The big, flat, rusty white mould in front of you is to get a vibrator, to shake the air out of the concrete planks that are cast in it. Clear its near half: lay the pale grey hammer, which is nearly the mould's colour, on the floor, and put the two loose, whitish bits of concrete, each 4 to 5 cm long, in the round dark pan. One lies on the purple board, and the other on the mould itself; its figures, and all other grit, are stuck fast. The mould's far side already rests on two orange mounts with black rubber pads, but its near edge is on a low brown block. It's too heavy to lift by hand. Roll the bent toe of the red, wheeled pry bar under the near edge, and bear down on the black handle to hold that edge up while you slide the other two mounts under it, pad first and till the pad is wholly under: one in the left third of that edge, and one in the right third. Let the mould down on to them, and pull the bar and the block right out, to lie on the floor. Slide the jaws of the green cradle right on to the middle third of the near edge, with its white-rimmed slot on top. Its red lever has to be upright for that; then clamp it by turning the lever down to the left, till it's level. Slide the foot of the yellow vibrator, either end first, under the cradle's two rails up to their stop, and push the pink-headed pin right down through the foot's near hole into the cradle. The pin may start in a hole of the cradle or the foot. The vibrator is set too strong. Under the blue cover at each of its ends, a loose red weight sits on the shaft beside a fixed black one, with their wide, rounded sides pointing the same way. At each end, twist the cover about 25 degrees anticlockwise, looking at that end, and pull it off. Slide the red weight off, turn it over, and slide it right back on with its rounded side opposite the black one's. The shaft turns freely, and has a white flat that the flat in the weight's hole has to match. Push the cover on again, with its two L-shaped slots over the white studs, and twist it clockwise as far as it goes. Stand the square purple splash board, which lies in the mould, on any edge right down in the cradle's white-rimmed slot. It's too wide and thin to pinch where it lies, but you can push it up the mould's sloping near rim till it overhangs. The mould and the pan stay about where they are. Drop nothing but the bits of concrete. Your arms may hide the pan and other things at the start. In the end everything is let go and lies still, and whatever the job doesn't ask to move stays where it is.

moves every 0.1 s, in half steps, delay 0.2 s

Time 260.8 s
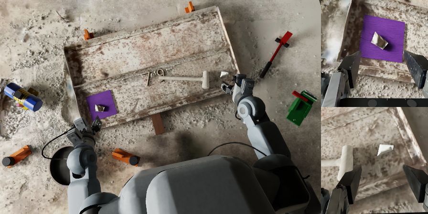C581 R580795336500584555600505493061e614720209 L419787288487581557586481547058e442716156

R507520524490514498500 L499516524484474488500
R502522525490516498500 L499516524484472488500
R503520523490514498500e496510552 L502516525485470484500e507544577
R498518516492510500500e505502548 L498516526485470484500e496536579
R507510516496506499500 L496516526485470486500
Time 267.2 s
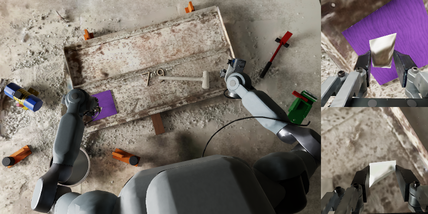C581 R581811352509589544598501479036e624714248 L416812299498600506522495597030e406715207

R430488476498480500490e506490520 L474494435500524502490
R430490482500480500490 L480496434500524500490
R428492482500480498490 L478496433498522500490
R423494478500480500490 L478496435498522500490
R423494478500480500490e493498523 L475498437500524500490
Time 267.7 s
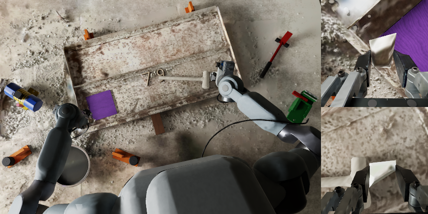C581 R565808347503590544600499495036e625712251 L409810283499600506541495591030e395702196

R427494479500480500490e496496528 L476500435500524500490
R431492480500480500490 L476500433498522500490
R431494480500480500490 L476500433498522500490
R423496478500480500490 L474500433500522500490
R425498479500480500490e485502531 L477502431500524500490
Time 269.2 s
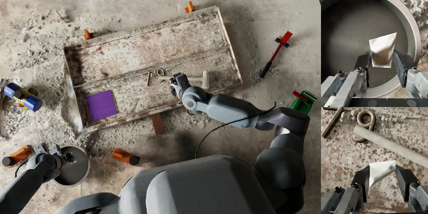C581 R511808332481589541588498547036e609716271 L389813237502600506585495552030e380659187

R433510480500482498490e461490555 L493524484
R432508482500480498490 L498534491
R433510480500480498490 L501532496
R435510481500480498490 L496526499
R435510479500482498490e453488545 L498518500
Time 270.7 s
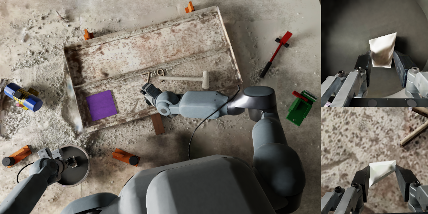C581 R480818323471590533569496572036e586713289 L388822233503600505586495550030e382668183

R500512502 Le496494509
R500514500 Le496492509
R498512498 L497498503
R498506498
R497504495e494494507
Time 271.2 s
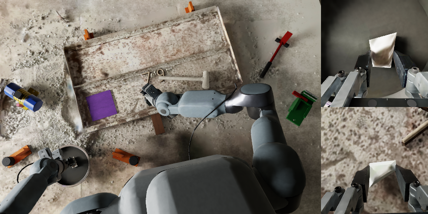C581 R480822323471590533570496572036e584712291 L388822233503600505586495550030e382668184

R497502495e496494507
hold
hold
hold
hold
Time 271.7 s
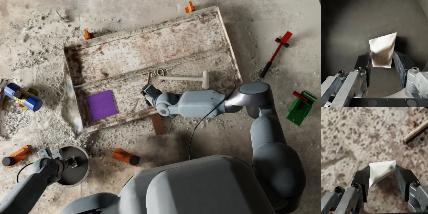C581 R480823323471590533569496572036e583712292 L388822233503600505586495550030e382667184

R498498500500500500525 L500500500500502500531
R498498500500500500525 L500500500500502500531
R498500498500500500521 L500500498500500500526
R498500498500500500506 L500500498500500500509
hold
hold
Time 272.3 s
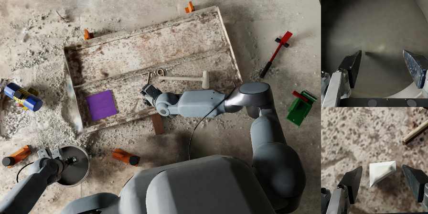C581 R480822323471590533569496572060e584712292 L388822234503600505587495550059e382667185

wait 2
R509474488 L499476514
R517448479 L497454532
R530440486500494500500 L502448552
R538440496500490500500 L516454557504500501500
R555458511498484498500 L531470562506498499500
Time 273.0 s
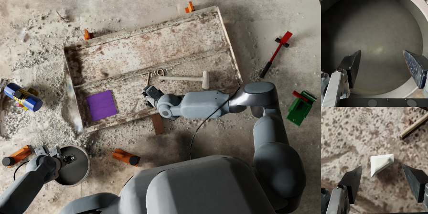C581 R483815320471590533569496573060e589708293 L387815238502600504586496550059e381664186

R560472518499480496500e548432534 L539486564506496499500
R567478530501480494500e543426537 L545494564506496499500
R565478531499480494500 L544494566506496499500
R569482530499480494500 L544494566508496500500
R569482530499480494500 L544494566508496500500
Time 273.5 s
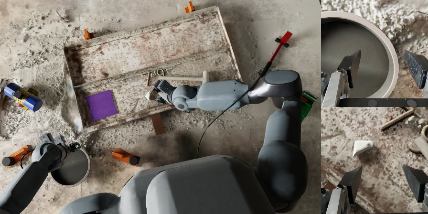C581 R498807324469591526555495583060e601694299 L395811253501600509585494553059e382669186

R571482529499480494500e530428519 L543494565506496501500
R567480532499480494500e526426520 L544494566506496499500
R570480535501480494500 L547494564508496500500e513544515
R572482533499480494500 L546494560508496502500e512542519
R573484531500482492500 L550494559506496499500
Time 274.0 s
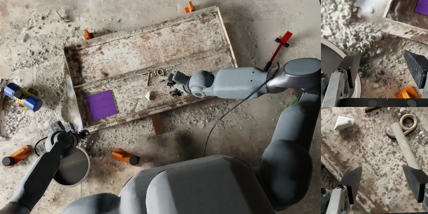C581 R514803330468593519538494592060e610678302 L405810268499599515582493556059e386683187

R570482536502482492500e515442507 L555494558506496499500
R571484533499480494500e513442507 L553494555506496501500
R574482537499480494500 L556494552506496499500
R564484533501486494500 L556494550508496500500
R551488528501490496500 L557494548506496501500
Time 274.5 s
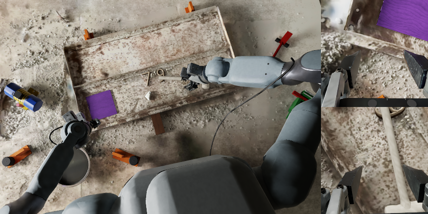C581 R530799336470595511519494598060e615666303 L418810282497598519580491559059e392695191

R539492517499492496500 L563494545504496499500
R537492519501492496500 L563492545506496499500
R535490518500490498500 L563494539506496501500
R541490520501492496500 L565494538506498499500
R536492521501494496500 L568494536506498499500
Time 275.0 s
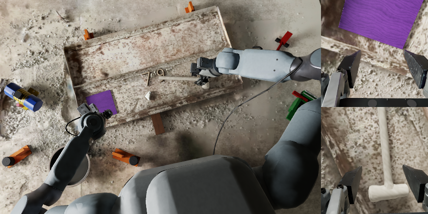C581 R539796339471596508509494599060e617660303 L432809292495597524577489562059e399708197

R529492515500494498500 L564494533506496501500
R524494514 L571494531
R518496510500498498500 L569492530504498499500
R511498507e495492503 L567492532506496501500
R507498506 L566496527504496501500
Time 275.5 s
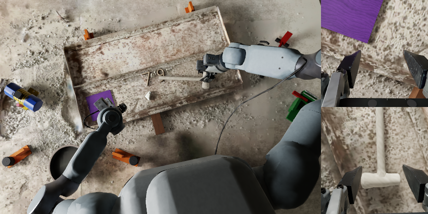C581 R545795342473596506504494600060e618657302 L449808301494596528576486564059e409718203

R503500505 L568496528504498499500
R501500504 L563496529504496501500
L566496527504496501500
L566496527504498501500
L538500515
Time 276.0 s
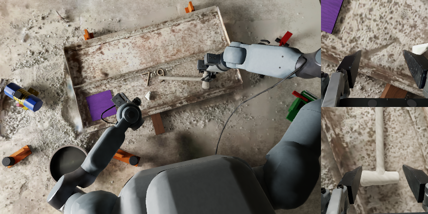C581 R546795342473596507503494600060e618656302 L466806308492594532574484566059e420726209

L534500514502498500500e530516511
L533498518
L543496516502498498500
L518498510
L517500506
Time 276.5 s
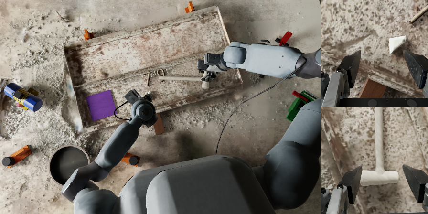C581 R546795343473596507504494600060e618656302 L476806312491594534573483567059e429730214

L518500510502498500500
L522498511
L517500508
L513498507
L513498507500498502500
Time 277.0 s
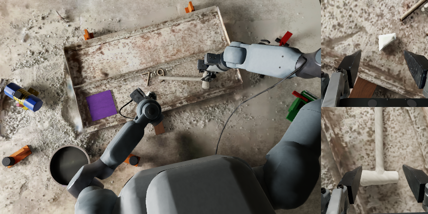C581 R546795343473596507504494600060e618656302 L481806314491593535572482567059e432732216

L513498507
L515498507
L507500504
hold
hold
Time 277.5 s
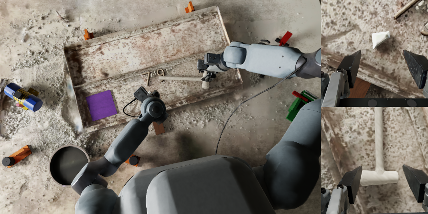C581 R546795343473596507504494600060e617657303 L484805315490593535572483568059e436733219

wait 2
R500524500499500487500 L501518515492494508500
R500548500500502475500 L500538527484488517500
R497562495498502471500 L500550529487490513500
R503564495498502471500 L489558520490494510500
R502562500499502479500 L483558512492496506500e504492538
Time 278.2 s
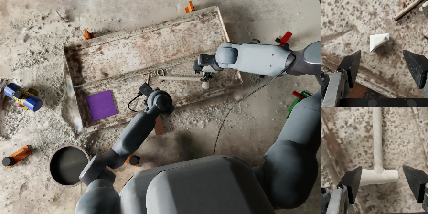C581 R546802343487599507504494600060e609660307 L485811320481594527569493572059e442733226

R502556500499502487500 L487548511e491490529
R508538502500502492500e458514515 L484530509
R504532499e462506514 L491520502
R505528503 L497514503
R506528501 L500510502e484492515
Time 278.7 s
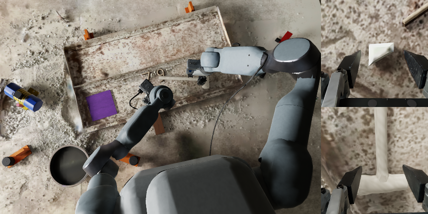C581 R545814343498600506504494600060e597667312 L482821322478595524567497574059e444732234

R503526497 L500508502e479490518
R503518497 L493504505
R503516497e478500507 L496504501
R501516496e475498509 L498504502
R504514501 L498504502
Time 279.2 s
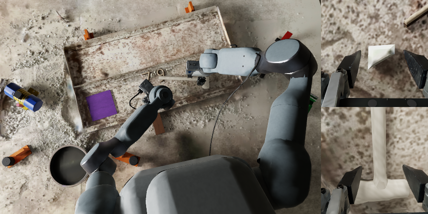C581 R546820343498600506505494600060e593669313 L481823322478595524568497574059e442731236

R505514503 L500504502e482490514
R503516497 L500504502e479488518
R501510494 L495500505
R501504494e489498504
R501502496e491496504
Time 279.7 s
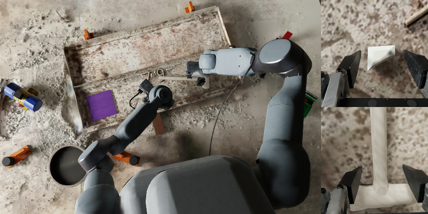C581 R546822344499600507504493600060e589670314 L481824323478595524567497574059e441730238

hold
hold
hold
R500502498500500500460 L498500500500500500460
R500502498500500500460 L498500500500500500460
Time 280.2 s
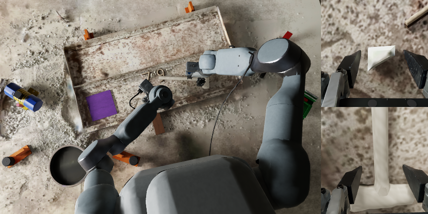C581 R546822344499600506504494600060e588670314 L481824323478595524568497574059e440730238

R500500498500500500460 L500500500500500500460
R500502498498500500471 L502500500500500498464
R500500500500500500482 L502500500500500498464
R500500500500500500482 L502500500500502500464
R500502500500500500482
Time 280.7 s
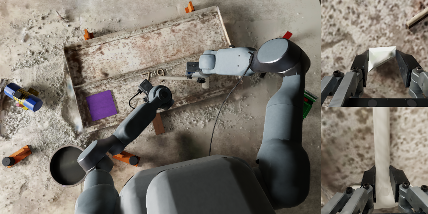C581 R546822343499600506504494600019e589668314 L481824323478595524567497574036e439730238

R500502500
R500500500
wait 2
R504472499 L500472498
R507444497 L497442495500498500490
R527440500500510500490 L481442485502494498490
R542450497500518500490 L465456474502490498490
R560470489498524500490 L451480454500488500490
R560480489500526502490e544472486 L453490454500488498490e451490462
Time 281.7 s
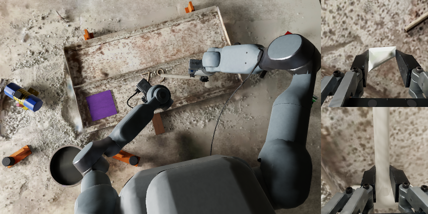C581 R552813342500600505511495599019e596662313 L476815319477594523565498576036e434729235

R561484492500528502490e540472487 L450494452500486498490e451488462
R563482494500526500490 L447492453500488500490
R565484494500526500490 L452494450500488500490
R564486490500526500490 L450494452500486500490
R566486490500526502490 L450494452500486498490
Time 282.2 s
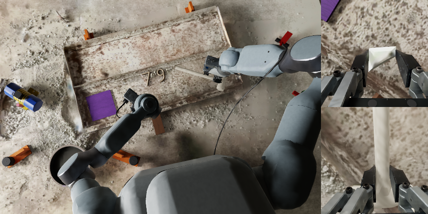C581 R569809340501600504535496594019e608656309 L463813307475594521556497583036e423726225

R566486490500526502490e535478479 L447494453500486498490
R565488492500528500490e529478482 L447494453500488500490
R563488494500526500490 L449494453500488500490
R565490492500526502490 L449494453500486498490
R567492493500528500490 L449494453500486500490
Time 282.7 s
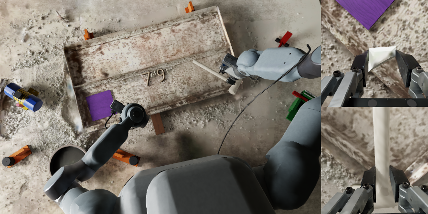C581 R586807337502600503556496582019e618653302 L449812295472594518546497589036e413721213

R567492495500528500490 L449494453500488500490e461468466
R568492497500528500490e526488477 L451496454500488498490e459464466
R569494495500528500490e523488479 L445494453500488500490
R569496495500526500490 L448496451500486500490
R571496496500528500490 L447496453500486500490
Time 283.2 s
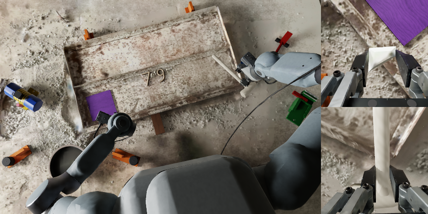C581 R604806334502600502575497566019e627651295 L435811283471595514536497593036e404714203

R571496496500528500490 L447496453500488500490
R570504491500528500490 L447496453500488500490
R570510489500528500490 L447498453500486500490
R559528493500522500490e498518502 L447498453500486500490
R547544501500518500490e484530517 L445498453500486502490
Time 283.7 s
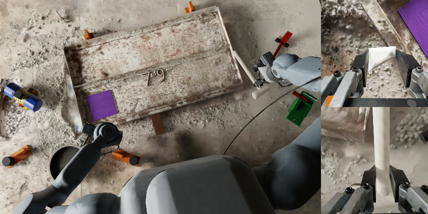C581 R621807331502600500589498545019e631653290 L421811272470595511525497597036e397704194

R527558500498508500490 L445498453500488502490
R516566500 L447498453500488500490
R505556503 L445498453500486500490
R505544503 L445500453500486500490
R505534503 L446500451500488502490
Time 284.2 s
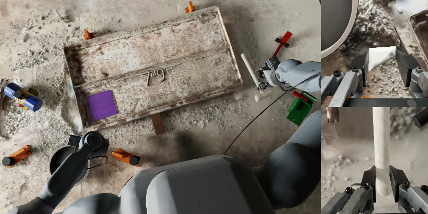C581 R627821331502600499592499539019e627661294 L407811260469595508513496599036e392693186

R503530505 L442500450500488502490e495466466
R501524504 L442502450500486502490e498468465
R501522504 L440502449498486502490
R502518502 L440500449498486502490
R502514502 L439498451500488502490
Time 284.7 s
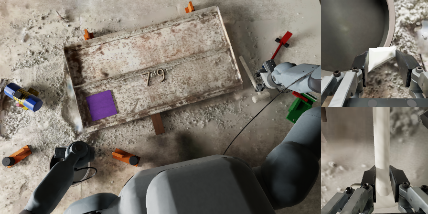C581 R628828331502600499592498539019e623669296 L394812248469595504502496600036e389683179

R501508504 L442500450500488502490
R501504504 L442500450498486502490e499470477
L462500469498492502490e504488481
L471510475500494502490
L471516473500492500490
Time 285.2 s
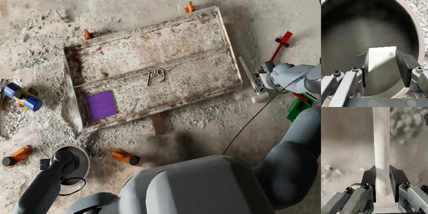C581 R628830331502600500592498539019e622671296 L381812237468595500492497600036e387675176

L470518469500492500490
L481520485
L494524492
L498522498
L497516497
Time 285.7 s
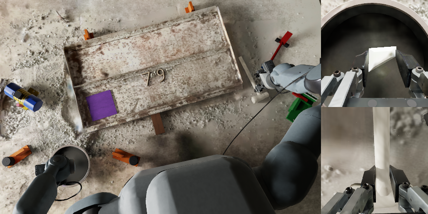C581 R628830331502600500592498539019e622671296 L377817233468595500488496599036e389676173

L497514497e512522492
L498514500e512522492
L498514500
L496512499
L498508498
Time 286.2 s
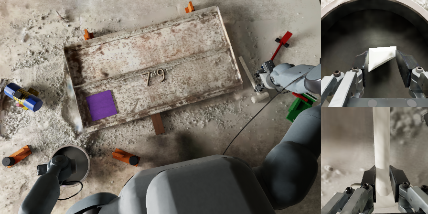C581 R628830331502600500592498538019e622671296 L376821233468595500488496599036e391681172

hold
hold
hold
hold
R500500500500502500540 L500500500498500500540
R500500500500502500540 L500500500498500500540
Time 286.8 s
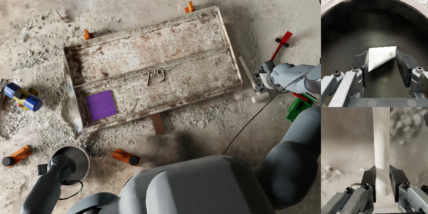C581 R628830331502600500592498538019e622671296 L376822233468595500488496599036e392682172

R501502496500500500536 L500500500500500500539
R501502494500500500516 L500500498500500500521
R502502490 L500500498500500500507
R501502488
R498502489
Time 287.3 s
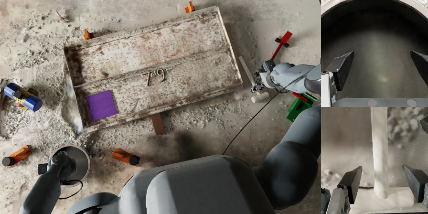C581 R628830333502600501593498537060e623670296 L376822233468595499488497599079e391681172

R498502489
R500502490
R500474490 L500472500
R500446492 L500442500
R502438502504510499500 L482438506503510507500
R498444508510520500500 L472448506506522512500
R500462508514528501500 L462472495505528513500
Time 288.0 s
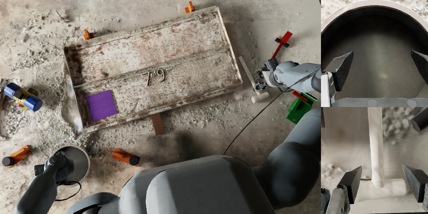C581 R630821334503600504594496534060e627664293 L374813234466594501490495599079e388674173

R501476515516530500500 L456490496505532515500e497474497
R501484515516530500500 L451502491504532517500e502488490
R500488516518530500500e526502465 L449504490506530518500
R502490517518530500500e524506468 L447504490504530517500
R503492513516530502500 L445502489504530519500
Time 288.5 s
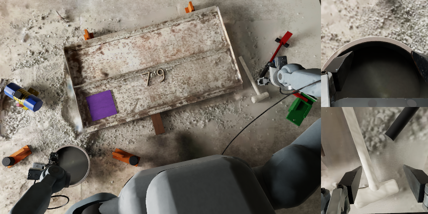C581 R633813341508598520599491505060e635659286 L363809235455587519520489597079e386665174

R503492515516530500500 L443502491504532519500
R505492513516530500500 L443504489504530517500
R504494511516530500500 L441502489506530518500e513512478
R507492514517530498500 L441502489506530520500e516520473
R503494513516528500500 L440504486504530519500
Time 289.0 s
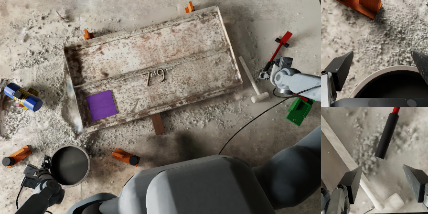C581 R636810348517593534596492474060e638660281 L350809236451577540551489585079e386665173

R503494515518528500500e504518491 L438502492506530520500
R499500504508516500500e504514493 L459500491503516513500
R497502497504512501500 L463502490502512511500
R502500500506514499500 L464500504504520511500
R496500501506510501500 L459502493504518511500e519530482
